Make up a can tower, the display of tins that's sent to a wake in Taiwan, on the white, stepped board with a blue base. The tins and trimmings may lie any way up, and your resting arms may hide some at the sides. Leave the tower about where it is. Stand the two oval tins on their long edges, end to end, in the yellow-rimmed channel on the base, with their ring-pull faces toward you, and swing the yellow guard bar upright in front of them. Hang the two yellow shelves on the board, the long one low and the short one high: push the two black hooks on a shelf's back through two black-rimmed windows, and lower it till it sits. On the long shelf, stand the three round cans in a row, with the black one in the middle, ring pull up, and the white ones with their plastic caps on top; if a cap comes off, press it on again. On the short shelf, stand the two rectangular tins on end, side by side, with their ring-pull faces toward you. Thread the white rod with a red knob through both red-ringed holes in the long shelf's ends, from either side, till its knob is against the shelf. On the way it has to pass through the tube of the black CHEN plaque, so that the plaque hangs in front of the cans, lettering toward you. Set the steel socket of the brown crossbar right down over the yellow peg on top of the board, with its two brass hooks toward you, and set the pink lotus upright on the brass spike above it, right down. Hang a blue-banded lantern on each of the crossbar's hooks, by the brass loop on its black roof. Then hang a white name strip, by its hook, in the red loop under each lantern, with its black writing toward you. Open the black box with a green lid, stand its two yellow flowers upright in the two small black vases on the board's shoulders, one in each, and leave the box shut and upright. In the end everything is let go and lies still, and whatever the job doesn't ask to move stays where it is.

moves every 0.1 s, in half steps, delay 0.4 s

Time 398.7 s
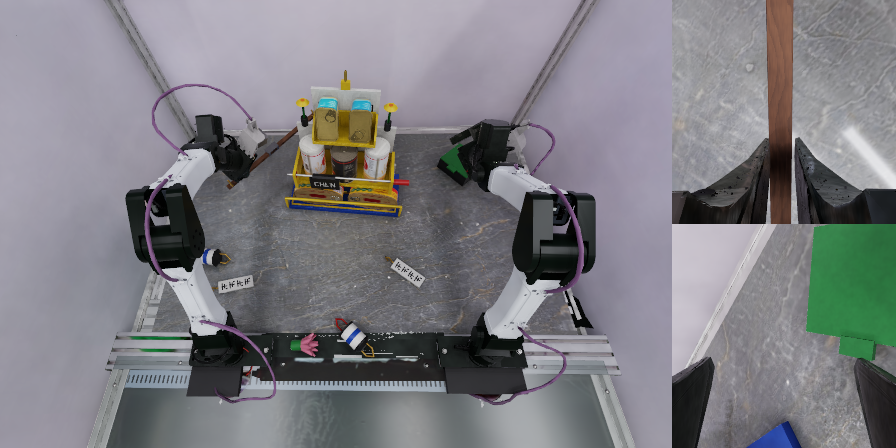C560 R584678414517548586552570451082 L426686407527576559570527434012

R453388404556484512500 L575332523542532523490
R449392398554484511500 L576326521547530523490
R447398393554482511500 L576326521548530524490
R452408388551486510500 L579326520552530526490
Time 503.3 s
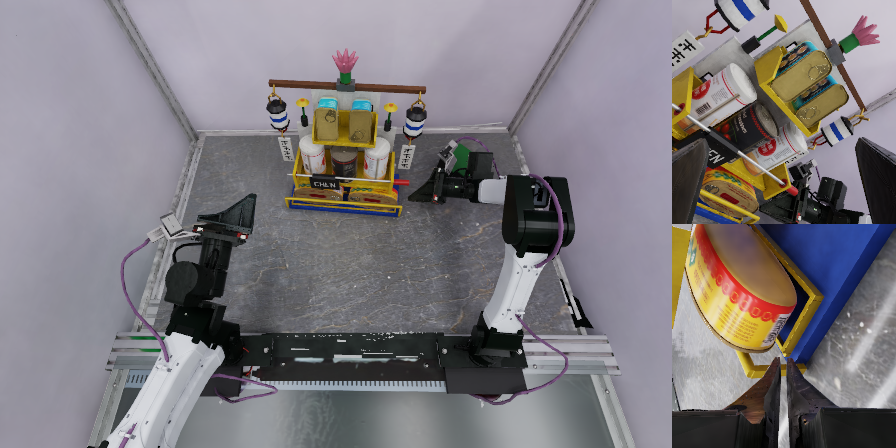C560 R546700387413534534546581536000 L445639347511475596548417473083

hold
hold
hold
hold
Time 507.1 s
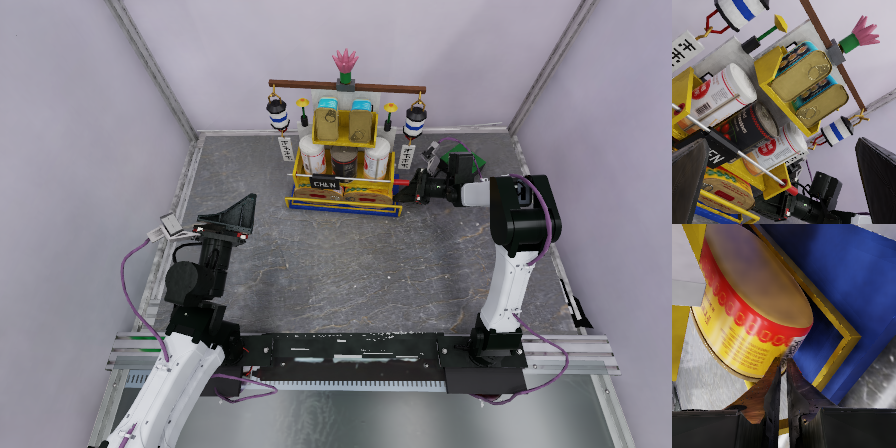C560 R535701388413535534546582535000 L445639347511475596548417472083

R550480481505490502500
R581480481505492504500
R601482486504496506500
R623482476499518506500
R630482460494536504500
R602468430491542505500
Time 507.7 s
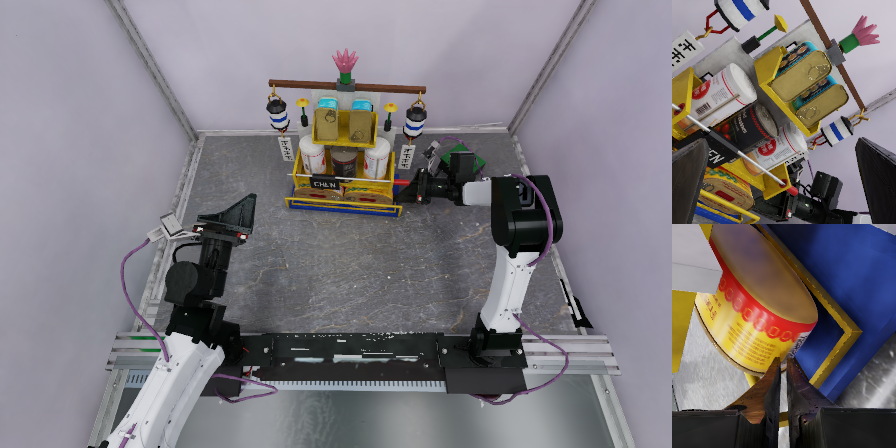C560 R537700387412535532546580538000 L445639347511475596548417472083

R574454417491544505500
R540450415491540505500
R521454413489536506500
R515466413483534508500
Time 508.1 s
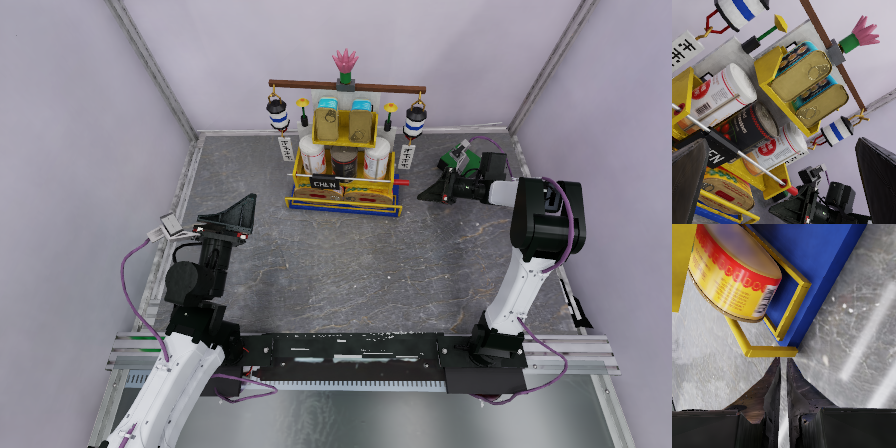C560 R555696385416535542550580534000 L445639347511475596548417472083

R515480413479532508500
R517490422479530508500
R516500430479526508500
R517506448483520508500
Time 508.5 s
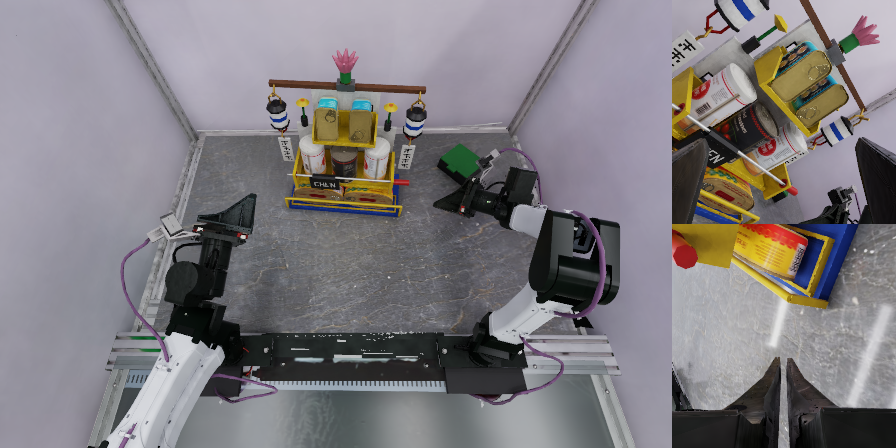C560 R561685372425534556555579526000 L445639347511475596548417472083

R515512463487516505500
R511522476486512507500
R508532482484508506500
R508538486481508507500
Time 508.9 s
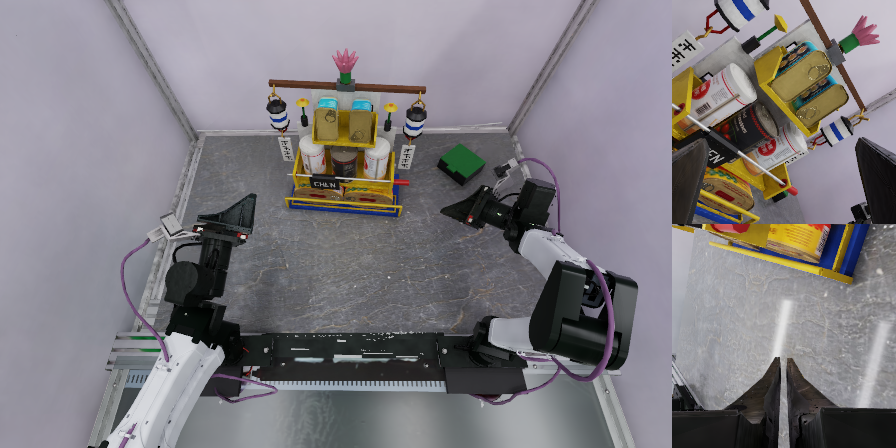C560 R562676361431532565558579521000 L445639347511475596548417472083

R509540489481508507500
R509538489481508507500
R508538488483506508500
R507534490484506506500
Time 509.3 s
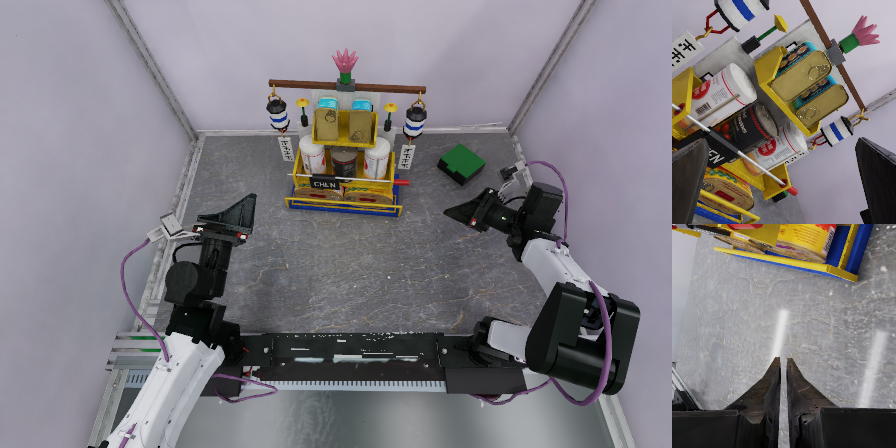C560 R563673359433531568559578521000 L445639347511475596548417472083

R503524493489504506500
R501512498494502504500
hold
hold
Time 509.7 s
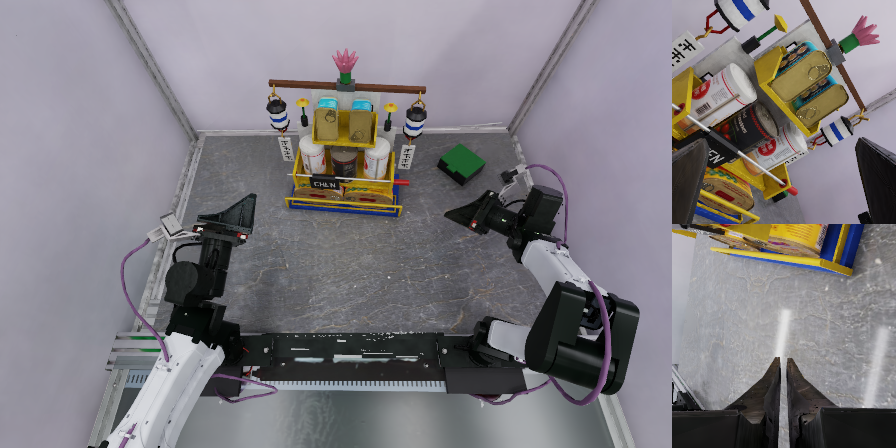C560 R564676358434533568558580517000 L445639347511475596548417472083

hold
hold
hold
hold
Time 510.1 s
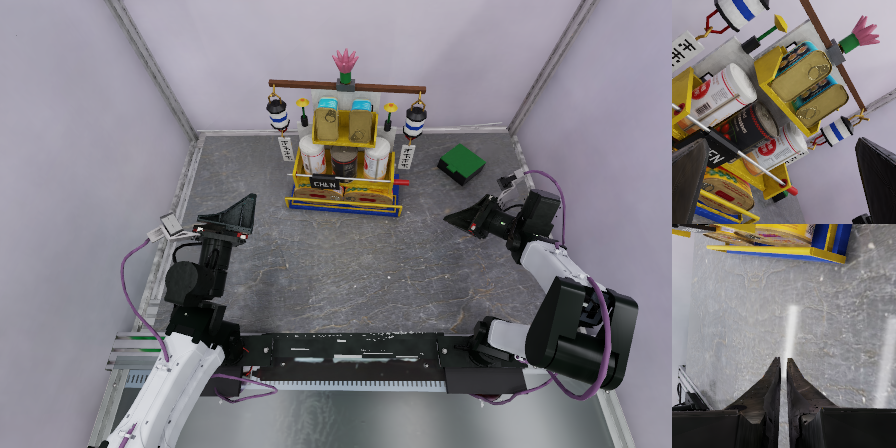C560 R564679357435535567556582512000 L445639347511475596548417472083

hold
R499498502503498499540
R500498500501498498540
R500498500500500500540
R500498500500500500533
R500498500500500500528
R500498500500500500517
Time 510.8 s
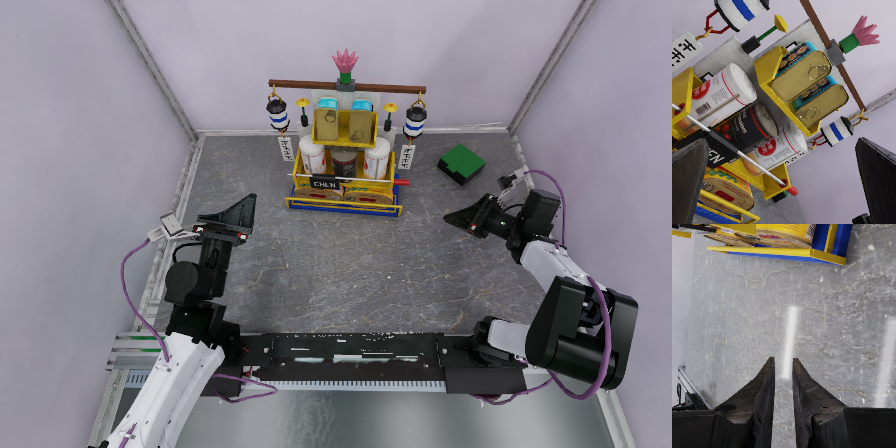C560 R564678358435535567556582513022 L445639347511475596548417472083

hold
hold
hold
hold
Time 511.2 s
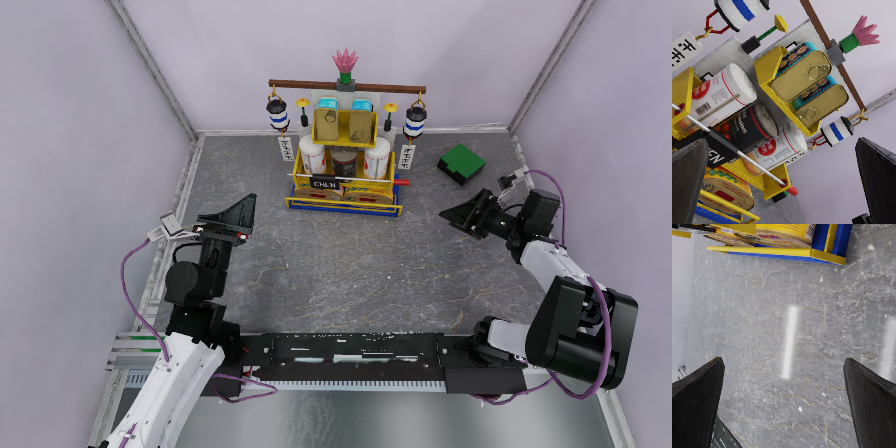C560 R564678358435535567556582513069 L445639347511475596548417472083

hold
hold
hold
hold
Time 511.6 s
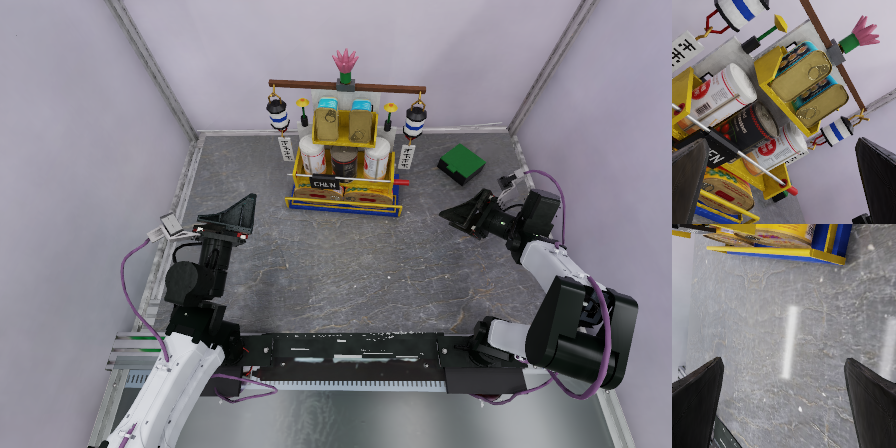C560 R564678358435535567556582513069 L445639347511475596548417472083

hold
hold
hold
hold
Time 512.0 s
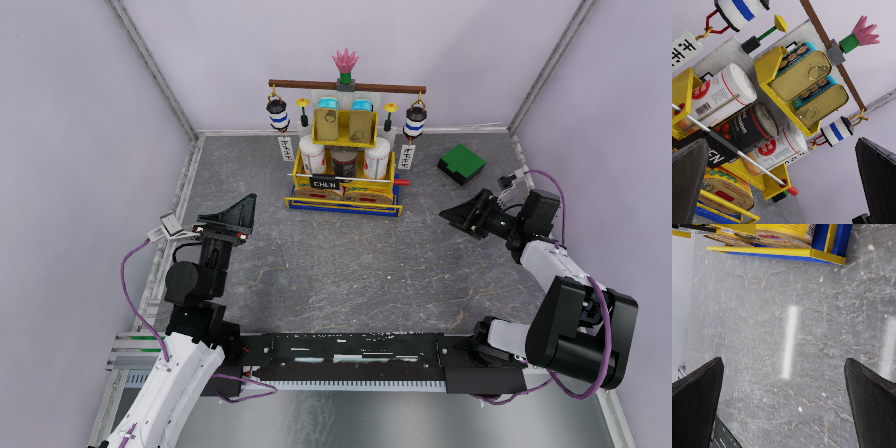C560 R564678358435535567556582513069 L445639347511475596548417472083

hold
hold
hold
hold
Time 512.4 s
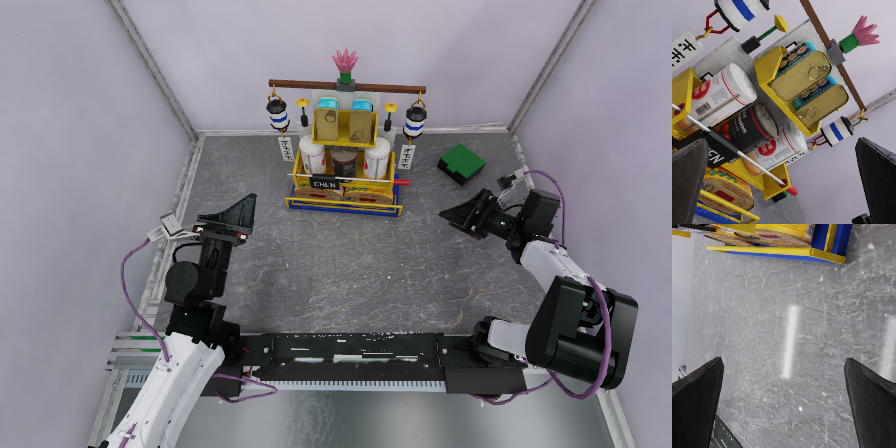C560 R564679357435535567556582512069 L445639347511475596548417472083

done
